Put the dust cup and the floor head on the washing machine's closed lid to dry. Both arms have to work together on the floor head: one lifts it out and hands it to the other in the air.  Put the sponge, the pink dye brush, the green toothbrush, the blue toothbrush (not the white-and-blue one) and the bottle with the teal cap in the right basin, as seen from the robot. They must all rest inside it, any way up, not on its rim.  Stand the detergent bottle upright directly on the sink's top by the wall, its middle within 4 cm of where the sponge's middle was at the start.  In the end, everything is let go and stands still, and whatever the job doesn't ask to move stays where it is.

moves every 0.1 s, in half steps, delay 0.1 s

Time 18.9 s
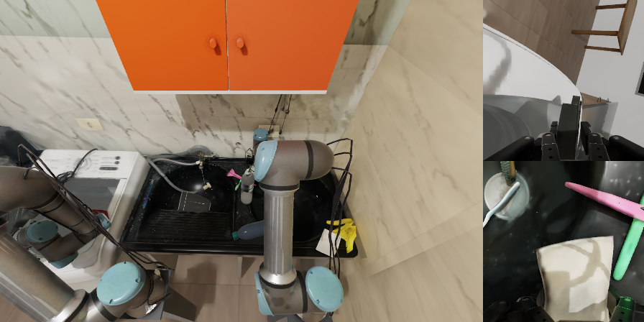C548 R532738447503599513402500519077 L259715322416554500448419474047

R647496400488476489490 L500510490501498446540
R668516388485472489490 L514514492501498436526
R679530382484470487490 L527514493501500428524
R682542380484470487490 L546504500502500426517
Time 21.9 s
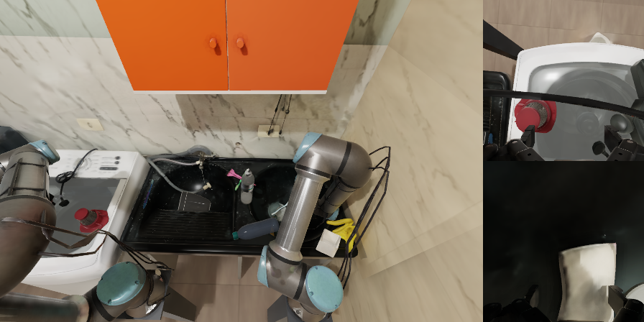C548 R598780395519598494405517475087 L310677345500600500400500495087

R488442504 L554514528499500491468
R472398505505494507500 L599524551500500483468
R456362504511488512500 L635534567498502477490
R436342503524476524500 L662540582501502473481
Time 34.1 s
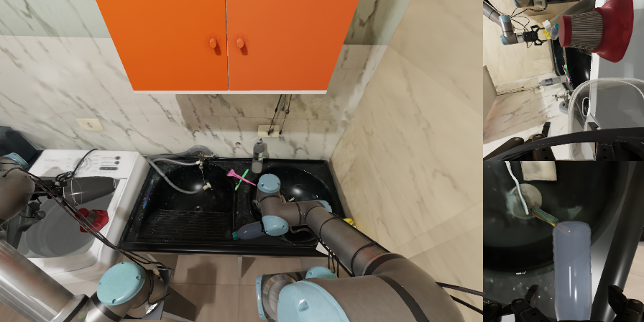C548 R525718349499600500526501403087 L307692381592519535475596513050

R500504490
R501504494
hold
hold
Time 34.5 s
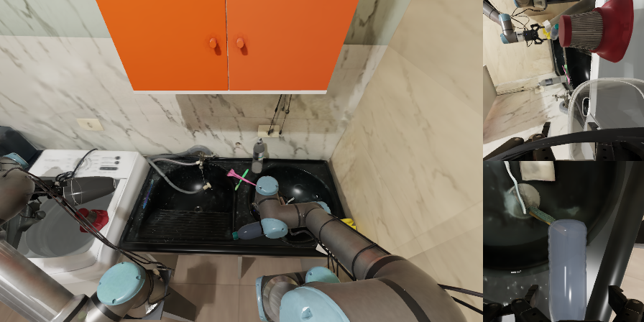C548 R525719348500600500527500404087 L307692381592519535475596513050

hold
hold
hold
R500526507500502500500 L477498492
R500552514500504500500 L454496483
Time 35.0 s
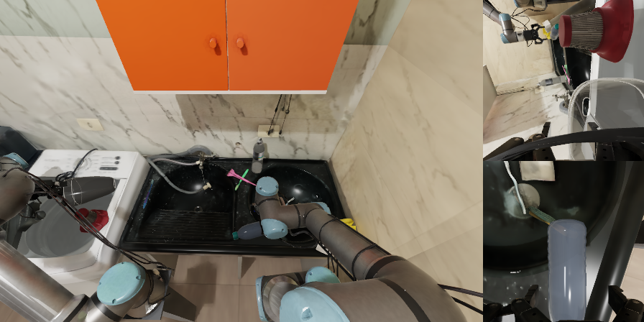C548 R525719348500600500527500404087 L307692381592519535476596513050

R500578514 L430486473499500506500
R499594513 L415476466496502512500
R500598507 L429450472491502529500
R500596503 L446428479487504544500
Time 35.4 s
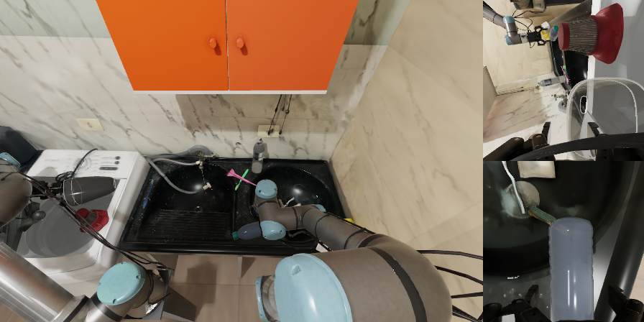C548 R525728349500600500526500403087 L298690378591522534473595513050

R500572500499502498460 L468410486484506558500
R500548500499502498460 L483394493481506567500
R500528500500502500460 L493396497483506566500
R500514500 L498402501483506563500
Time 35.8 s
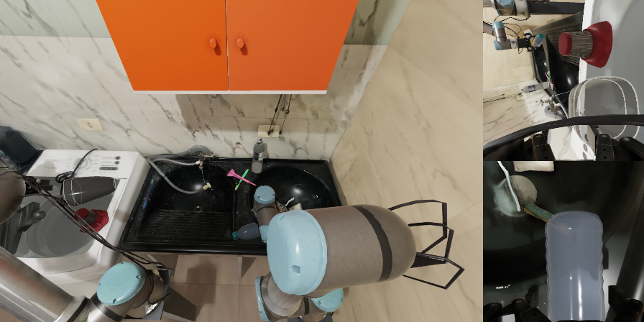C548 R525736350500600500525500403081 L295681377586542530454589508050

R499506498500500500460 L500428500488504545500
R500504497498500501460 L501452502492502530500
R499498496498500501460 L500472500495502518500
R499498496497500500460 L500484500499500508500
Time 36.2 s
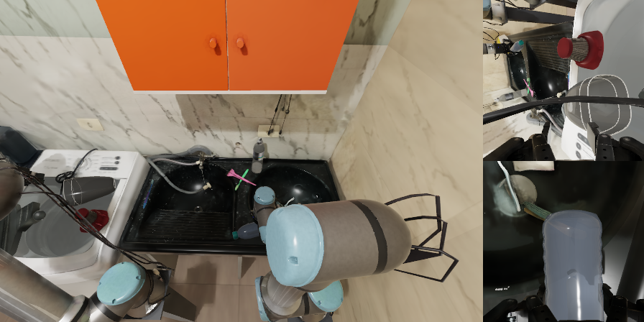C548 R525737350500600501525500403066 L294672377576560526437578504050

R499498496 L500492500
R499500496 L501494502
hold
hold
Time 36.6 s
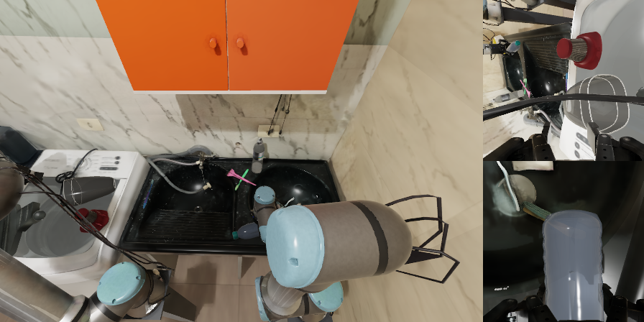C548 R525737350500600500525500403066 L294671377574562525435576504050

hold
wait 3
R511474505500502500490
R521448512499506498490
R541436530497524495490
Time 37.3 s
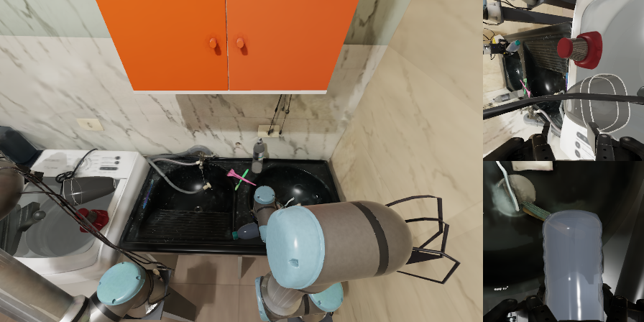C548 R526736350500600499525499403066 L295670377574562525435576504050

R558432548496540491490
R567450558495556489490
R574466563492566486490
R574482568492570486490
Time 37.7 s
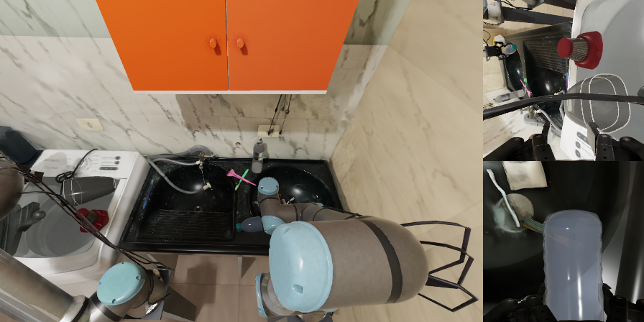C548 R532729354503600498511497401066 L295670377574562525435576504050

R574492568490574485490
R574500568490574485490
R574502568490576485490
R576506567491576484490
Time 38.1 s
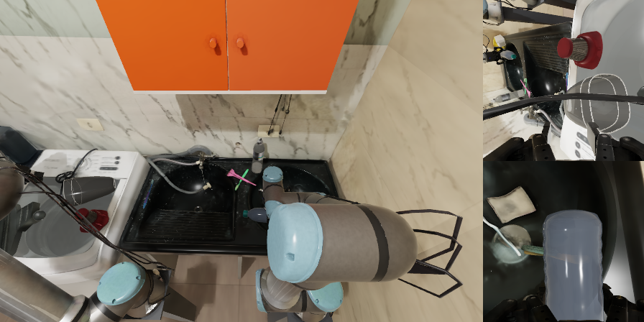C548 R540728362508599492480494402066 L295670377574562525435576504050

R576506567491576484490
R577510565491576484490
R576514564491576484490
R578522560490576485490
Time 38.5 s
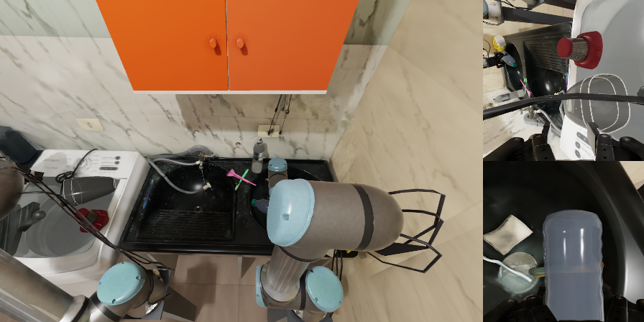C548 R550728370510598486450493414066 L295670377574562525435576504050

R579528557490576485490
R584542551489578484490
R588556546489578484490
R594586527490576482490
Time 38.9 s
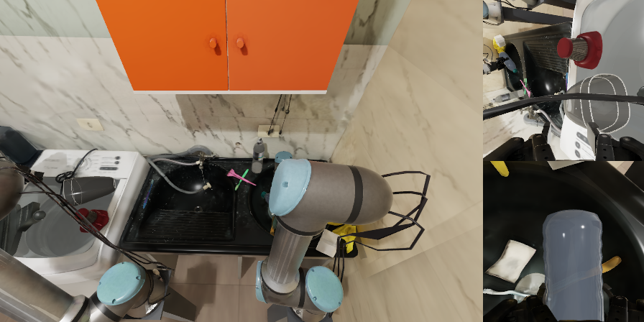C548 R559732377511597478425493434066 L295670377574562525435576504050

R598614512491572484490
R597642488492562486490
R591660470495554489490
R577658463494542492490
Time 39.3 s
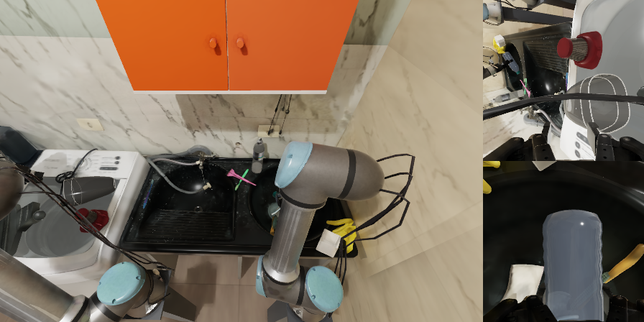C548 R571744379509595471408497460066 L294670377574562525435576504050

R563650461495532493490
R544636469497522495490
R528624478498514497490
R516604491502508499490
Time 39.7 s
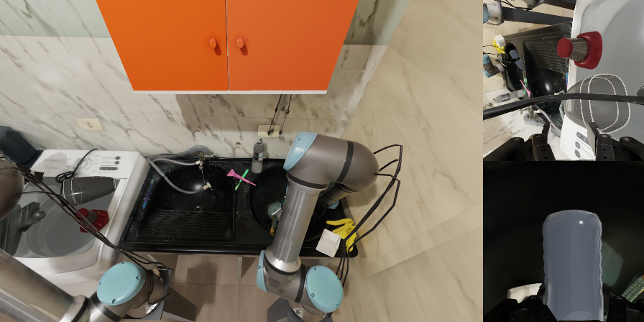C548 R579763375508595468403499474066 L294670377574562525435576504050

R505588504504504499490
R500568517508502501490
R493554529512500504490
R492544537515500504490
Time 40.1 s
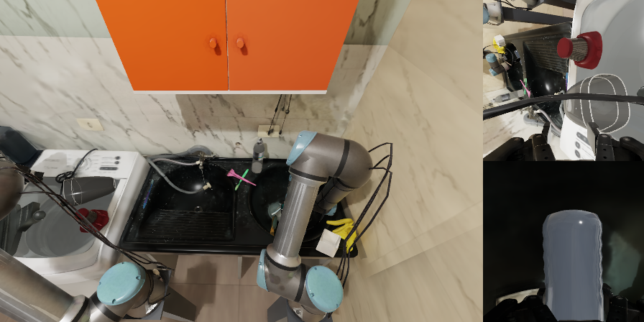C548 R580775375507595470403500477066 L294670377574562525435576504050

R490540541518500505490
R493528532512500504516
R494520523510500503516
R498512514506500501516
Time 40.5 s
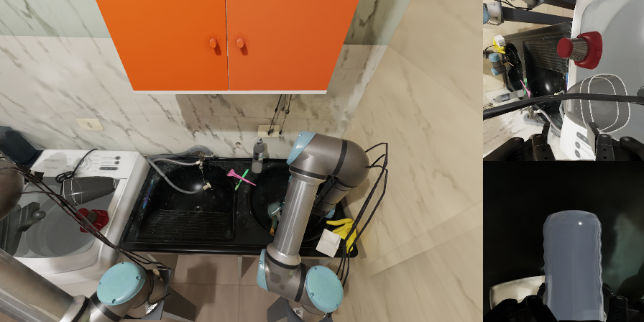C548 R579778379506597475403500476066 L294670377574562525435576504050

R499506508503500500516
R500504503500500500515
hold
hold
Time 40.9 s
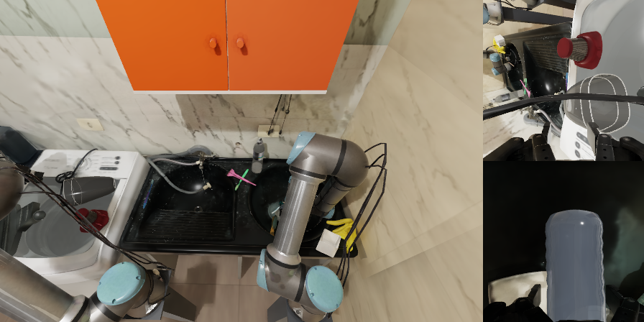C548 R579780381505597477403500477082 L294670377574562525435576504050

hold
hold
hold
hold
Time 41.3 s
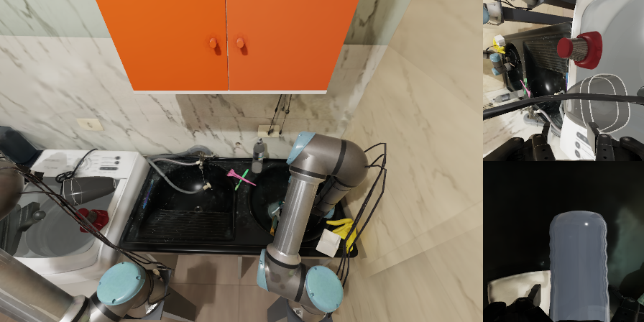C548 R579780381505597477403499477082 L294670377574562525435576504050

R498470501
R498442501503498500500
R480400509504492502462
R460368513507484503462
R428352523509472506462
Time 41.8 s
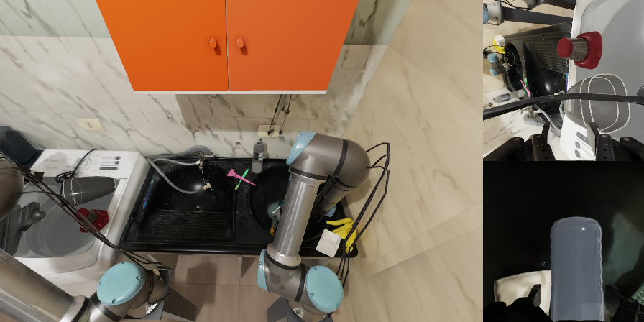C548 R578774381505597477403499475082 L294670377574562525435576504050

R401344530510464508490
R382342536513456508474
R369344540514452510489
R360348547514450510500
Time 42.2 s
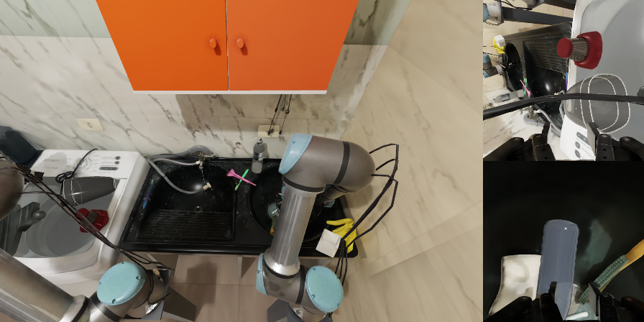C548 R568756384505598481407498462044 L294670377574562525435576504050

R353354554514448510500
R346368569514450510500
R341382580514450510500
R338406596513454508500
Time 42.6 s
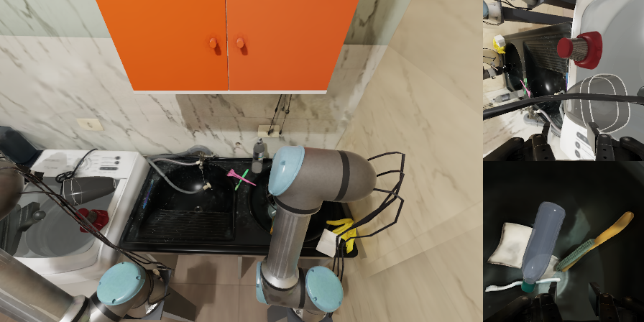C548 R550739391505599488417497444044 L294670377574562525435576504050

R334426609513458508500
R335450623510462508500
R335472630509466506500
R338486638509470506500
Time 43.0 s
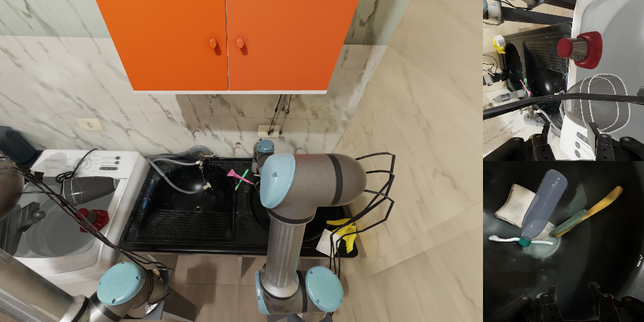C548 R531729404503600494429498430044 L295670377574562525435576504050

R339496640509472506500
R347502637506474505500
R353504632506476505500
R375504612505480504500
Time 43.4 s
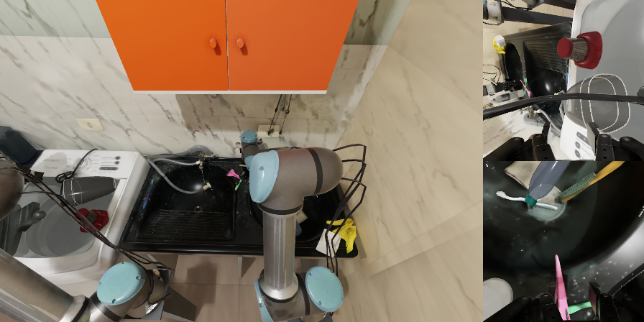C548 R512728420502600498438499421044 L295670377574562525435576504050

R394504593505482504500
R427504563504488502500
R454502539502492503500
R474502523
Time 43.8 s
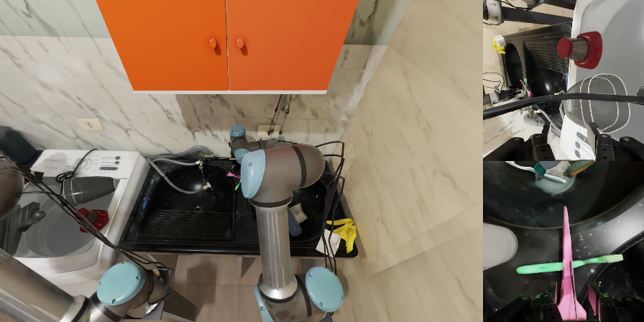C548 R499729432500600500444500417044 L295670377574562525435576504050

R488500511
R495500506
R497500502
hold
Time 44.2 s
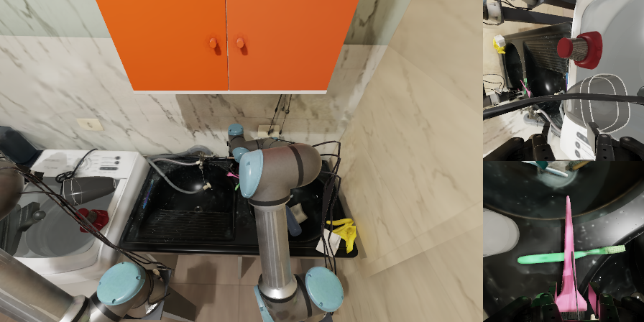C548 R497729434499600500445500416044 L295670377574562525435576504050

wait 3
R504528502
R508556504500500497500
R507570503
R507574503
R506562501
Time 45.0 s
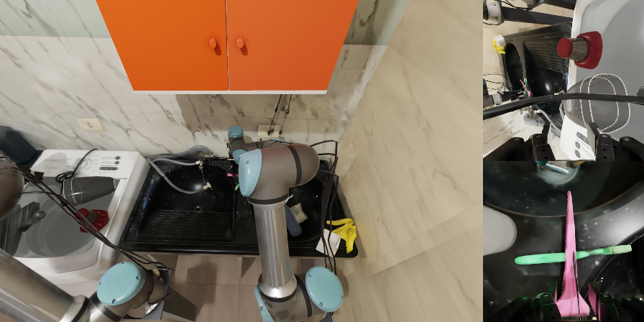C548 R497734435500600500446500416044 L295670377574562525435576504050

R504550499
R504534499500500500460
R502522499500500500460
R503512500500500500460
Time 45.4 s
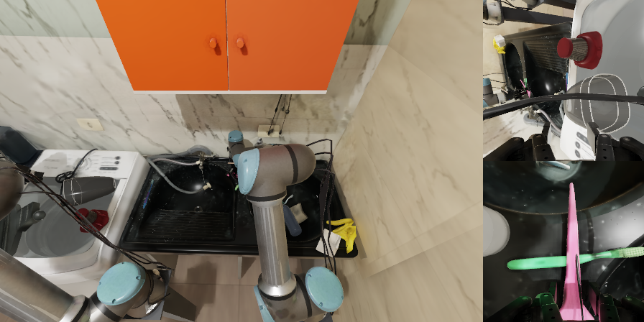C548 R497740435500600500446500416044 L295670377574562525435576504050

R503506500
R502504499500500500468
R502502499500500500475
R502502499500500500475
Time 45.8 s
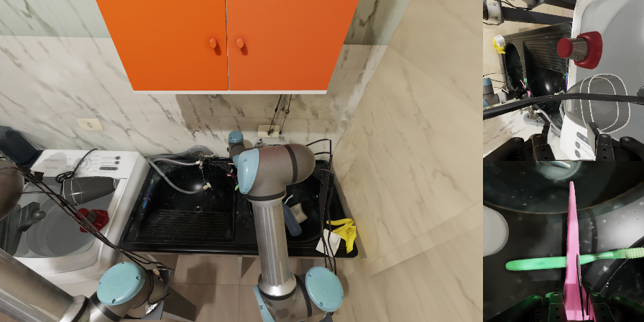C548 R497741435500600500446500416025 L295670377574562525435576504050

R502502499500500500475
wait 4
R505476482
R506452467
R536436440499510498490
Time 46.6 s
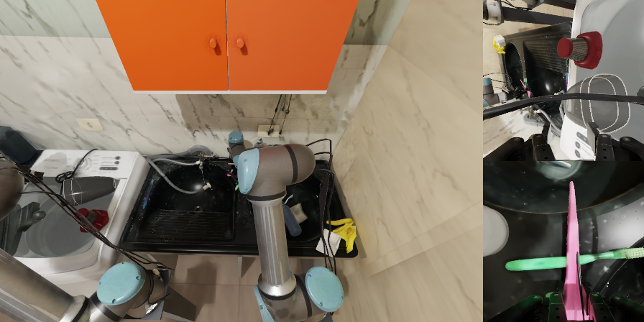C548 R498740434500600500446500416025 L295670377574562525435576504050

R563422422500518500490
R607444408500532500490
R641466401500542500490
R666488399500548500490
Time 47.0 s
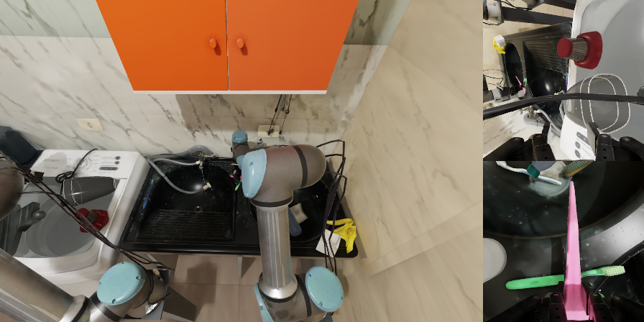C548 R504734426500600500440500420025 L295670377574562525435576504050

R680504398500552500490
R689520404500552500490
R692532412500550500490
R694550425502546499490
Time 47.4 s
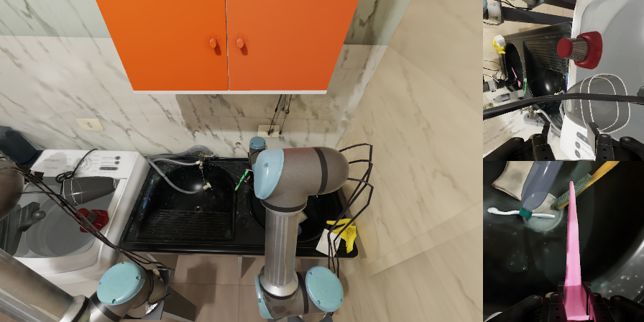C548 R525734414500600499425500434025 L295670377574562525435576504050

R695562440502542499490
R693580458502536499490
R691594474502532499490
R686608487500526500490
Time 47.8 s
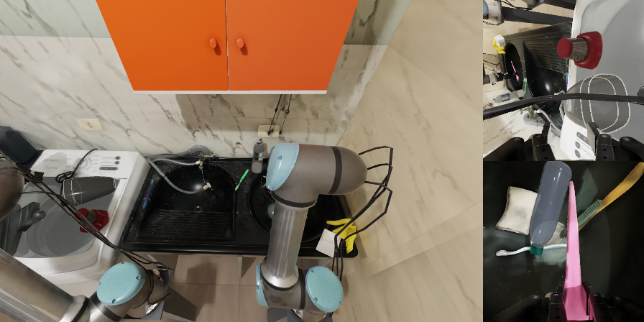C548 R549741407500600500414500448025 L295670377574562525435576504050

R683618496500522500490
R678620503500520500490
R673622506500518500490
R649614508500516500490
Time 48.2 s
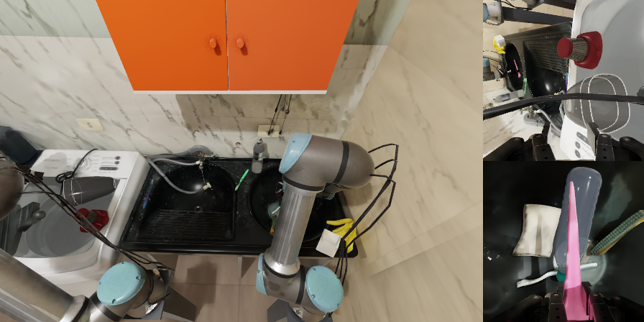C548 R571755406500600500410500457025 L295670377574562525435576504050

R628606508500512500490
R592596506500508500490
R562590505
R537566504500504500514
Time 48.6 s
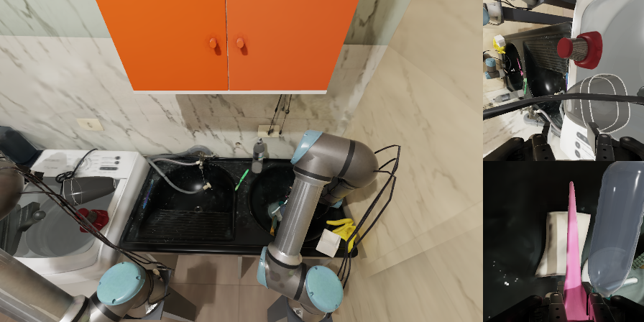C548 R587768406500600500407500462025 L295670377574562525435576504050

R521544502500502500512
R511524502500502500512
R507512503500500500512
R504504502502500499511
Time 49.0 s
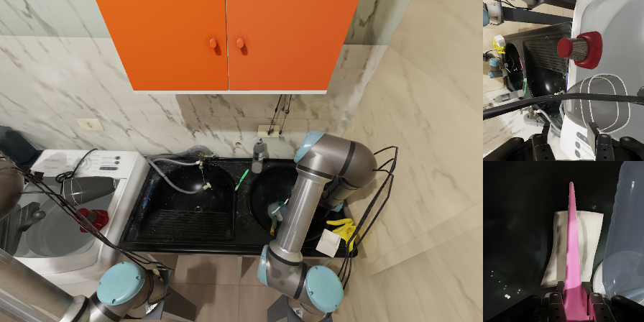C548 R590775407500600499407500463032 L295670377574562525435576504050

hold
hold
hold
hold
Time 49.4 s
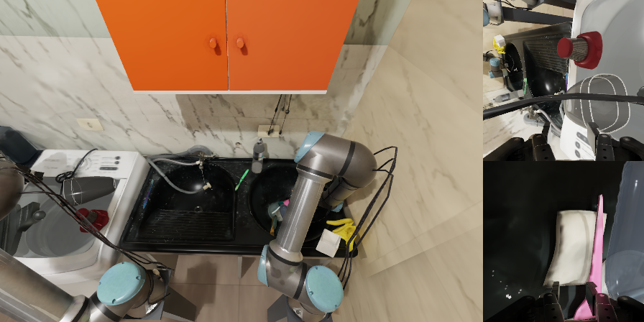C548 R590775407500600500407500463037 L295670377574562525435576504050

hold
hold
R497472500 L528502502497502510480
R496442501 L556502507493502522480
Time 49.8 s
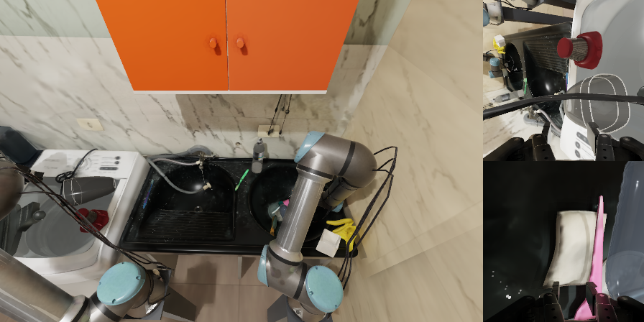C548 R590775407500600500407500463037 L295670377574562525435576504050

R476402500500510500500 L604504515489504540480
R456370499500518500500 L641504521485504552490
R420354497500534500500 L672506526481504564494
R391348494500544500500 L690508528482504571500
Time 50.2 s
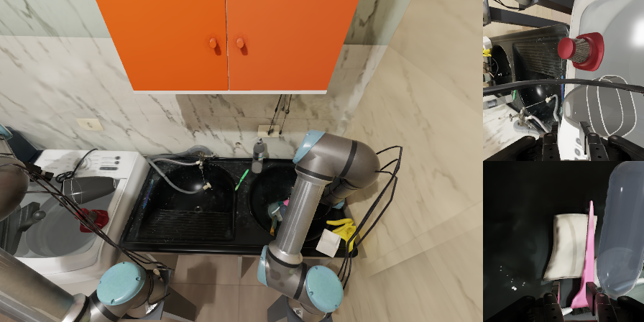C548 R588765407500600500406500466037 L305671378565573521425566502030

R366348494500554500500 L699520529481504574500
R353352493500558500500 L703530532481504574500
R341360499500560500500 L701552533482502571500
R334368506500562500500 L695568535484502567500
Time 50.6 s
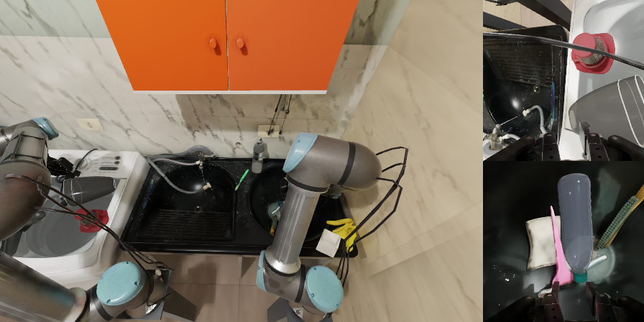C548 R574747406500600500401500487037 L329673382541591512409541499030

R324386523500560500500 L683592535485502562500
R315400536500558500500 L674612537489502557500
R311424554500552500500 L660632537488502550500
R307444566500548500500 L653644537489502544500
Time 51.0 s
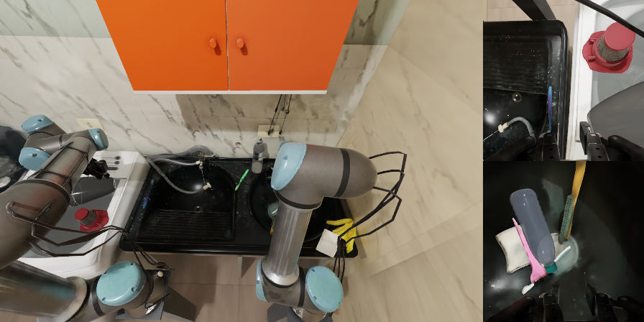C548 R553734409501600500401501512037 L351683387515599505401515498030

R308466581501544502500 L633662534492502537500
R306484589500540500500 L618676530493502532500
R314494591500536500500 L588684521494502523500
R323500589500532500500 L562688512495502518500
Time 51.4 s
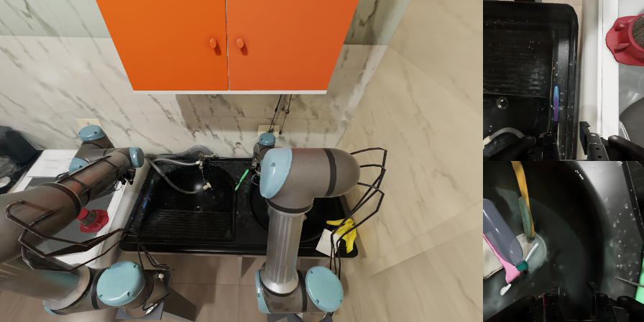C548 R530728418501600500405500530037 L368702391499600501400499499030

R349504577500528500500 L539666507498502511500
R372504565500522500500 L521646502497500507500
R412504545498516501500 L512602499
R443502527498510501500 L506566498
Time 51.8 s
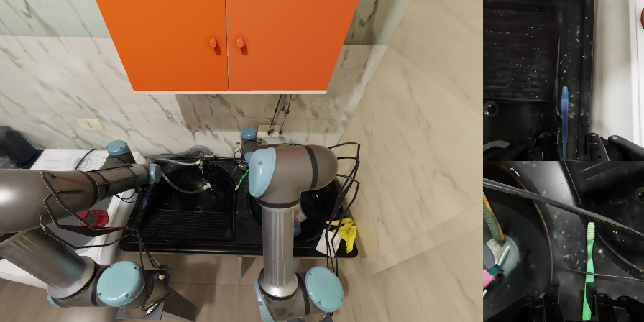C548 R512728428501600500409501542037 L374722393493600500400493499030

R469502515 L503536498
R483502507 L502520499
R491500504 L502510499
R494500502 L500506500
